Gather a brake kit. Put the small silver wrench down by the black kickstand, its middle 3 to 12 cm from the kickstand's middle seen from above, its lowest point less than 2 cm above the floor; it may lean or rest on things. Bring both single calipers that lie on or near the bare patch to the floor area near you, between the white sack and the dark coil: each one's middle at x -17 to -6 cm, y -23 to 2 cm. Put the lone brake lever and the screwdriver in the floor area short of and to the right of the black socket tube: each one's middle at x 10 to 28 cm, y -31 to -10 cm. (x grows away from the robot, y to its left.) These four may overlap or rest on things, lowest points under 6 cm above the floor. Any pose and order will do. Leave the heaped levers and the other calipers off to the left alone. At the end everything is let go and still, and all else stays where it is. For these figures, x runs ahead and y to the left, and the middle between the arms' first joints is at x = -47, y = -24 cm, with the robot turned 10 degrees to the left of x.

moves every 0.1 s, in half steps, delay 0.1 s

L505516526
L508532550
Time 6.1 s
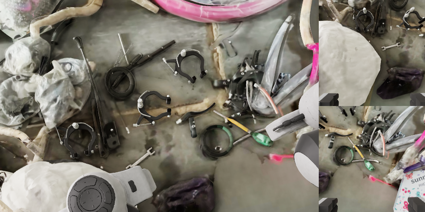C575 R581723298502600498592499540078e625634194 L472718253497600501591502542078e521634147

L509532549
L513544565499498497494
L517550578499498497494
L519556589
L517544571
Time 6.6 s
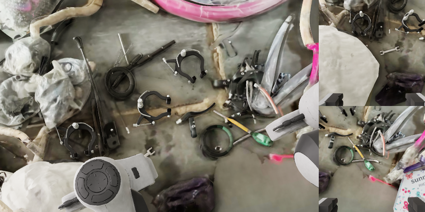C575 R581723298502600498592499540078e625634194 L473723261496600501591503541070e517631156

L517548576
L518548580500496496500
L519554589500496496500
L517544571500496496500
L517548576500496496493
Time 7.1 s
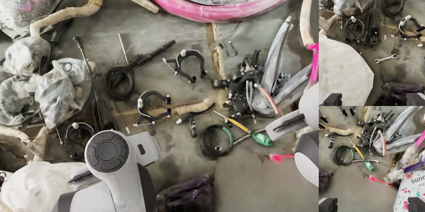C575 R581723298502600498592499540078e625634194 L475731273496600500591503541071e511628171

L518550580500496496493
L519554589501496496500
L517544571501496496506
L516550575
L514552579
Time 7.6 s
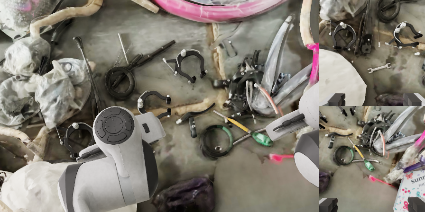C575 R581723298502600498592499540078e625634194 L477739285498600500591502541064e506628186

L517556588
L513546570
L514550574
L512552578500498500500
L513556587
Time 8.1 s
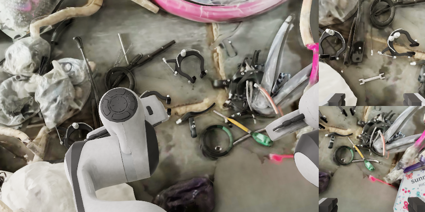C575 R581723298502600498592499540078e625634194 L480746296500600500591500542064e502631199

L509546570
L510550573
L510554577
L513554582
L511548571
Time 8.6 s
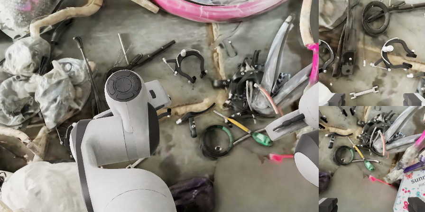C575 R581723298502600498592499540078e625634194 L481753308500600500591500542064e498636211

L508546566500498500500
L507540559
L505534553
L505530547
L506528539
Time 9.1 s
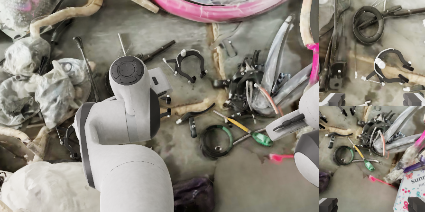C575 R581723298502600498592499540078e625634194 L483760317501600500591499542064e496641221

L505522530
L504520527
L503518525
L503518525
L504518523
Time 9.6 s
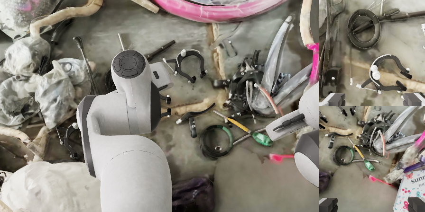C575 R581723298502600498592499540078e625634194 L484763322502600500591498542064e495644225

L505516521
L502514516
L502510512
L501508509
L500506506
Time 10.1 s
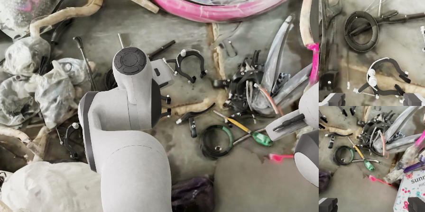C575 R581723298502600498592499540078e625634194 L484764324502600500591498542064e494646227

L500506504
L499506502
hold
hold
hold
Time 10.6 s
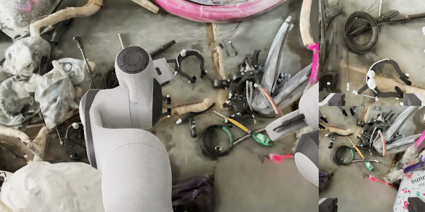C575 R581723298502600498592499540078e625634194 L484765325500600500590500543064e494647228

hold
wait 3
L501514498
L500530496
L500546496
L499554497
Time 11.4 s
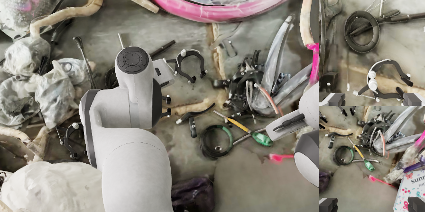C575 R581723298502600498592499540078e625634194 L484766325500600500590500543064e494647229

L499548497
L501540498
L500530500
L500524500
L499522502
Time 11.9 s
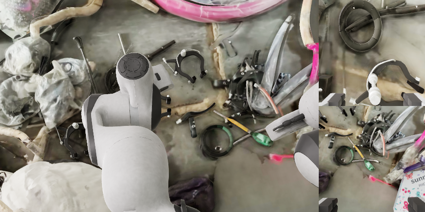C575 R581723298502600498592499540078e625634194 L484774324500600499591500542064e493651232

L499516502
L499516502
L501518503
L501516503
L500514504
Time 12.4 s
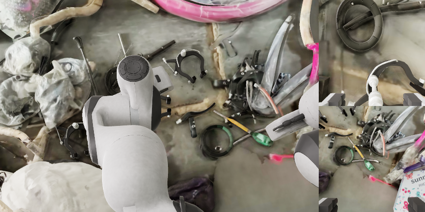C575 R581723298502600498592499540078e625634194 L484777324500600499591500542064e493652233

L499508504
L499504504
L499502504
L499502504
hold
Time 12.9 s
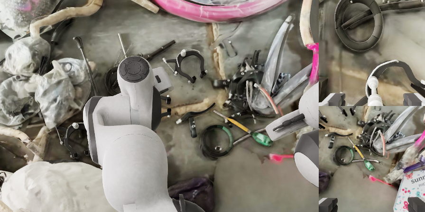C575 R581723298502600498592499540078e625634194 L484778324500600499591500542064e493653234

hold
hold
hold
hold
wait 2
L500500500500500500460
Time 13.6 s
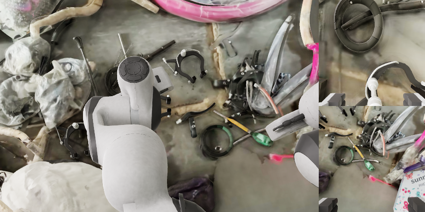C575 R581723298502600498592499540078e625634194 L484779324500600500590500543064e493653234

L500500500500500500460
L500500500500500500460
L500500500500500500473
L501500498500500500487
L501500498500500500487
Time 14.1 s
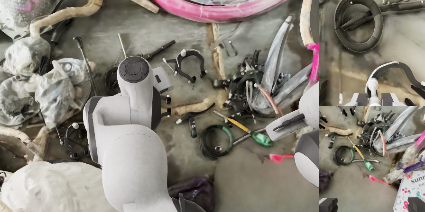C575 R581723298502600498592499540078e625634194 L484779324500600500590500543014e493653234

L501500498500500500487
L501484498
L501468498
L501430498
L501390498
L502398494
L504418491
L508450486
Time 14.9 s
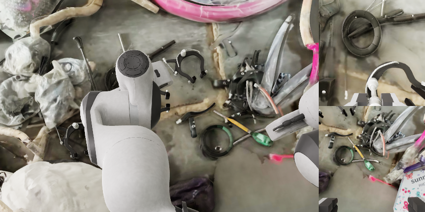C575 R581723298502600498592499540078e625634194 L483769326499600502590501543014e494650231

L509476482495500496490
L510488480495500496490
L509490482495500496490
L508488484
L505488487
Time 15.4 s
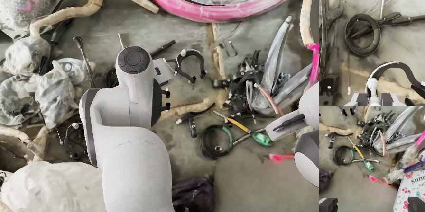C575 R581723298502600498592499540078e625634194 L483766326498600500591501542014e495648229

L504488491
L500490494
L499496497
hold
hold
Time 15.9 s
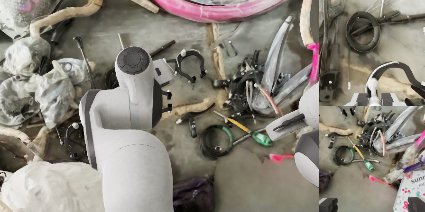C575 R581723298502600498592499540078e625634194 L484764324500600500590500543014e495646227

L499504502
L499504502
L499502504
L500502504
L500502504
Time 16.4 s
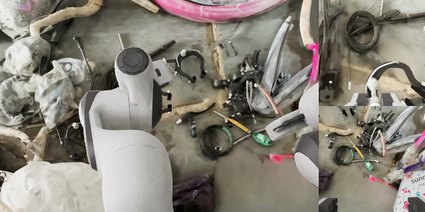C575 R581723298502600498592499540078e625634194 L484764324500600500591500543014e495646227

L500502504
L500502504
L499502504
L499502504
L500502504
L499502504
L499502504
L518496481500510500490
L536490458500520500490
L535490454500520500490
L545488436502522501490
L548486422502526501490
L553486409504530501490
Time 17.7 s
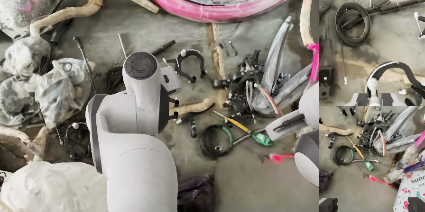C575 R581723298502600498592499540078e625634194 L490765320501600498594500533014e496644225

L542486422504524501490
L543490418504524501490
L544496416504526501490
L551502408504530501490
L541500424504524501490
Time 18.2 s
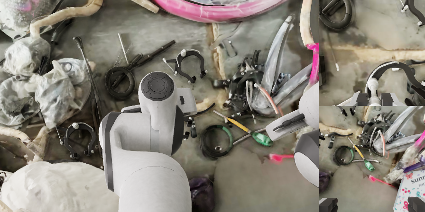C575 R581723298502600498592499540078e625634194 L499766308501600498599499516014e499639219

L541508424504524501490
L539512429503524503490
L538516431503524503490
L531512443503520503490
L521516457505518504490
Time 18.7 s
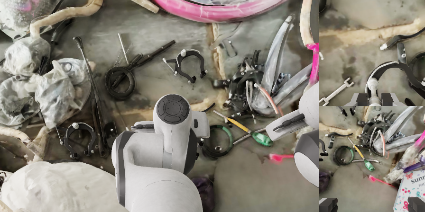C575 R581723298502600498592499540078e625634194 L507769296502600498600498502014e501637215

L512518468505516504490
L508520475505514504490
L505520481505512504490
L506522485503512503490
L504518489503510503490
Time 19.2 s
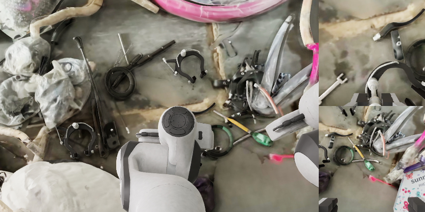C575 R581723298502600498592499540078e625634194 L510773292502600498600498495014e502637215

L503518493503508503490
L502520494502506505490
L502522494502504505490
L501522496502504505490
L501516496
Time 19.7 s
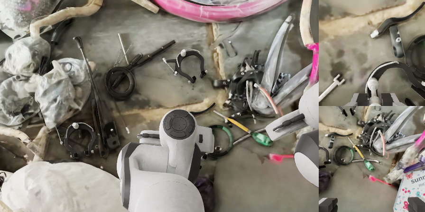C575 R581723298502600498592499540078e625634194 L510776291502600498600498492014e501638216

L501512498
L500506500
hold
hold
hold
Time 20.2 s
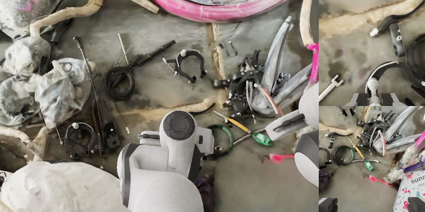C575 R581723298502600498592499540078e625634194 L510777291502600498600498491014e501639218

hold
L501504496
L501502496
L500502496
hold
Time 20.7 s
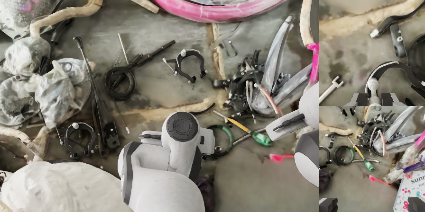C575 R581723298502600498592499540078e625634194 L511778291500600499600500491014e502639218

hold
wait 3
L500498500500500500531
L500498500500500500531
L500498500500500500529
L500498500500500500507
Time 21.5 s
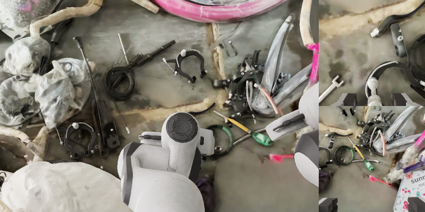C575 R581723298502600498592499540078e625634194 L510778291500600499600500491042e502639218

hold
hold
hold
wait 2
L500470500
L500442500
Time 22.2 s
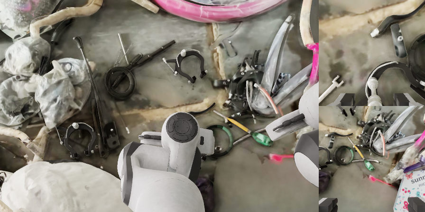C575 R581723298502600498592499540078e625634194 L510778291500600500600500491042e502638217

L490412494500514500500
L479390487498528499500
L451396476496540499506
L428408465496546499506
L413450459494548498505
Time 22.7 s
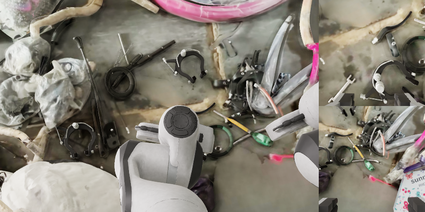C575 R581723298502600498592499540078e625634194 L507763292499600501598502479045e504633207

L409486458495546496500
L430508464495536496500
L442538468496536494500
L449558476496540494500
L461558485498534495500
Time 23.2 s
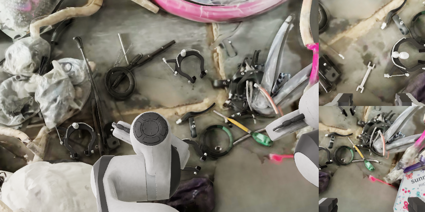C575 R581723298502600498592499540078e625634194 L492760286498600500589502455047e503631200

L463576490498536495500
L467586496500538496500
L473584498499536497500
L478582500499532497500
L484572502499530497500
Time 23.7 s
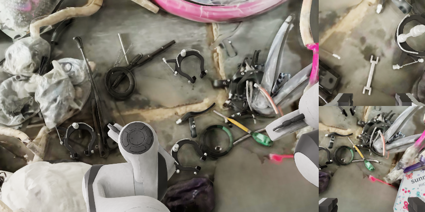C575 R581723298502600498592499540078e625634194 L486771284499600500579501438047e498634207

L487562506499526497500
L488554508499522497500
L487546510499518497500
L489536513499514497500
L489532513501514498500
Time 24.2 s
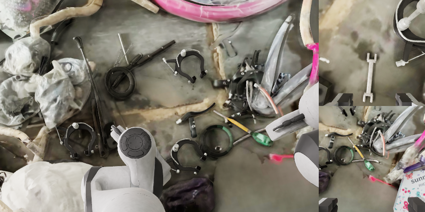C575 R581723298502600498592499540078e625634194 L485779282499600500571500429047e494638214

L489530513501512498500
L489532511501512498500
L490534509499512497500
L490532509499512497500
L489528511498510499500
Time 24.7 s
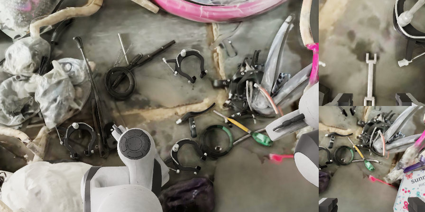C575 R581723298502600498592499540078e625634194 L485782282500600500567500426047e492639217

L489522511500508500500
L489518511500506500500
L491516512
L494514510
L496514511
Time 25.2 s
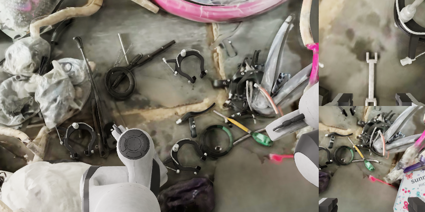C575 R581723298502600498592499540078e625634194 L484784283499600500565500424047e491641218

L497510507
L499506504
hold
hold
L503496499
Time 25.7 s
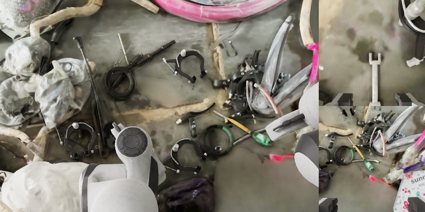C575 R581723298502600498592499540078e625634194 L483786284500600500564500423047e490642220

L501496498
L501496498
L501496498
L499496497
L501496498
L501496498
L501496498
L501496498
L501496498
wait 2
L501500496
L501500496
L501500496
L501506496
L501512498
L502516501
L501522503503500499500
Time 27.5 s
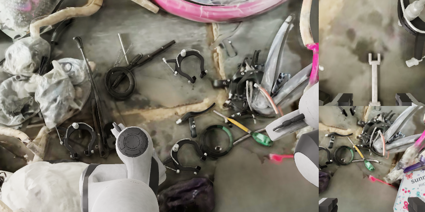C575 R581723298502600498592499540078e625634194 L483786284500600500564500423047e491642220

L502528505
L502532507
L502536507503498499500
L501532509
L500532511
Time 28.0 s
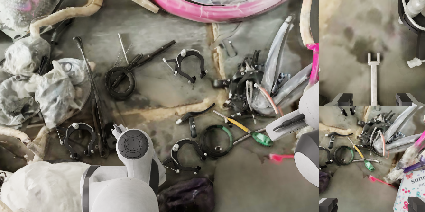C575 R581723298502600498592499540078e625634194 L484788283500600501563501423047e490643222

L500532511
L499534513
L499536513
L499538514
L499538514
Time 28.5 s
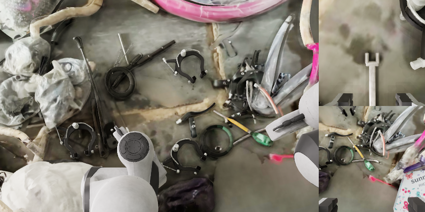C575 R581723298502600498592499540078e625634194 L484791283500600501564501423047e490645224

L498534516
L498532516
L498530516
L498530516
L498530516
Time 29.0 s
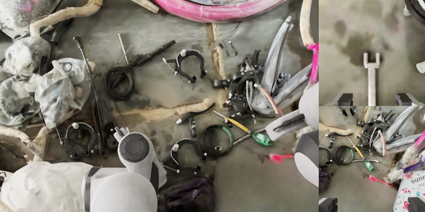C575 R581723298502600498592499540078e625634194 L484794283500600501564501423047e490647227

L498530516
L499530514
L497530514
L497530514
L497530514
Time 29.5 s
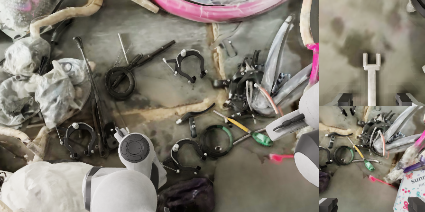C575 R581723298502600498592499540078e625634194 L484796283500600501564501423047e490648228

L498530516
L498530516
L499532514
L500500500500500500500
hold
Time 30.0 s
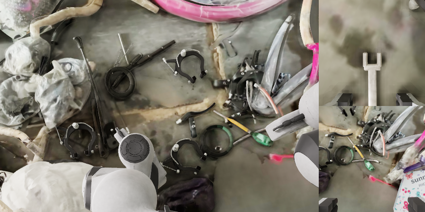C575 R581723298502600498592499540078e625634194 L484797283500600501563501423048e489649229

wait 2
L500502500
hold
L498504499500498500495
L498504499500500500495
L498504499500500500491
L498504499500500500491
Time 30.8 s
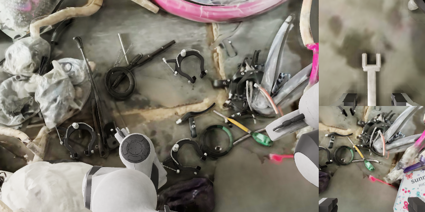C575 R581723298502600498592499540078e625634194 L484797283499600501563501423039e490649229

L498504499500500500491
L498504499500500500491
L498504499500500500491
L498504499500500500491
L499502502500500500492
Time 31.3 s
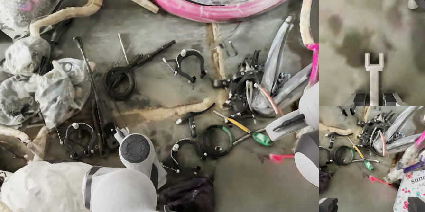C575 R581723298502600498592499540078e625634194 L484797283499600501563501423019e489649229

L499502502500500500495
L499502502500500500495
L499488502500500500506
L499472502
L499432502
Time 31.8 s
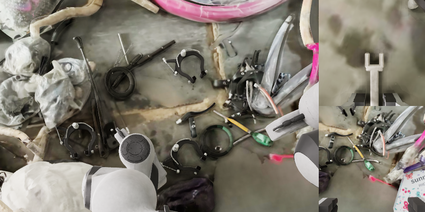C575 R581723298502600498592499540078e625634194 L484797283499600501563501423019e490648228

L500394500
L501404496
L501426492
L503458486
L506482485
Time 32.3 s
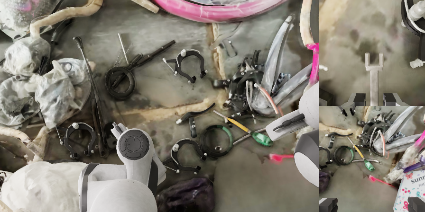C575 R581723298502600498592499540078e625634194 L483785285498600503564504423019e490642220

L507492488495502496500
L505494493
L503494499
L499494502
L499496504
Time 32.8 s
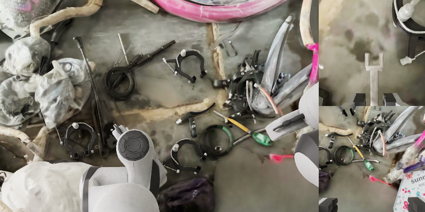C575 R581723298502600498592499540078e625634194 L484784283500600501563501423019e491641218

hold
hold
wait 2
L488498530500508500500
L478496556500516500500
L478496556500514500500
